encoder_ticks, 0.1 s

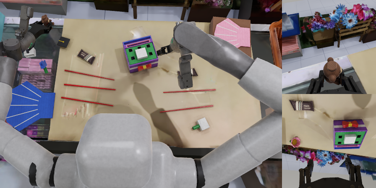R joints 141 41 -120 -105 -1 -47 60, 429 -141 239, 36 8 -93, -27 96 -2, 71. L joints -59 59 66 -59 -71 19 -16, 670 428 40, 84 -22 -49, -25 -97 1, 34. Camera 2 -45 1040, 31 1 -95, 2 -100 -1
3650,2509,680,858,2039,1515,2730,71,1371,2714,2797,1378,1242,2264,1861,34

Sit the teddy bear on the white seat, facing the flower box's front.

3650,2509,680,858,2039,1515,2730,72,1341,2747,2776,1281,1215,2337,1921,21
